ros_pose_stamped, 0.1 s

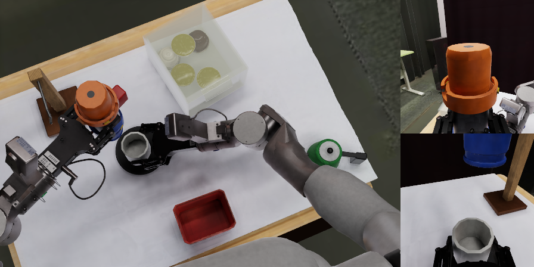R 403 26 63, 30 89 -34, 95 -32 0, 57. L 427 56 290, 42 -91 0, -91 -42 0, 48. Camera 97 9 1214, 24 -10 -97, -39 -92 0
right_pose: {position: {x: 0.4031, y: 0.0264, z: 0.0627}, orientation: {x: -0.666, y: -0.477, z: -0.467, w: 0.333}}
right_gripper: {position: 0.0570}
left_pose: {position: {x: 0.4271, y: 0.0564, z: 0.2896}, orientation: {x: 0.596, y: -0.381, z: 0.596, w: 0.380}}
left_gripper: {position: 0.0481}

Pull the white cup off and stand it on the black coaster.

right_pose: {position: {x: 0.4031, y: 0.0245, z: 0.0498}, orientation: {x: -0.666, y: -0.475, z: -0.469, w: 0.332}}
right_gripper: {position: 0.0427}
left_pose: {position: {x: 0.4270, y: 0.0564, z: 0.2897}, orientation: {x: 0.597, y: -0.380, z: 0.596, w: 0.379}}
left_gripper: {position: 0.0336}
